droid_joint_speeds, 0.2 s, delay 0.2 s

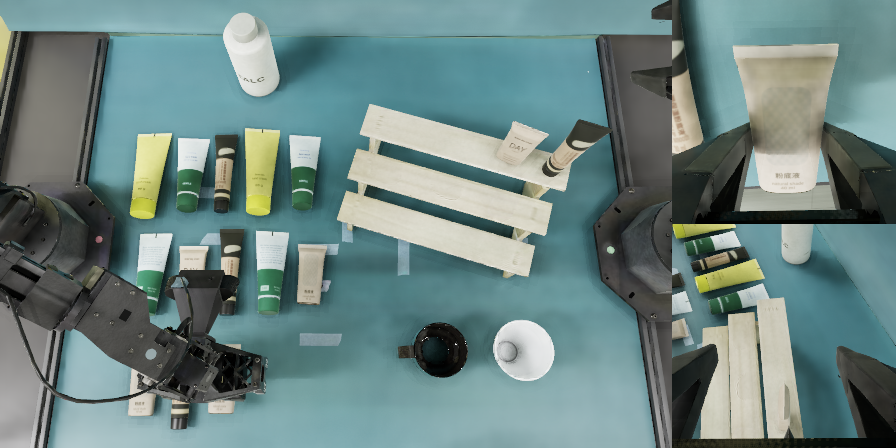R joints -24 -54 27 0 58 0, 90 -254 404, 33 80 -50, 92 -39 0, 62. L joints -32 6 32 -7 45 -116, -198 177 47, -13 -5 -99, 1 -100 5, 33. Camera -173 -2 778, 27 3 -96, 2 -100 -3

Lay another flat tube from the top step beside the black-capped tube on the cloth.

[0.00, 0.00, 0.00, 0.00, 0.00, 0.00, 0.00, 0.00, 0.04, 0.05, -0.10, -0.10, 0.09, 0.64]
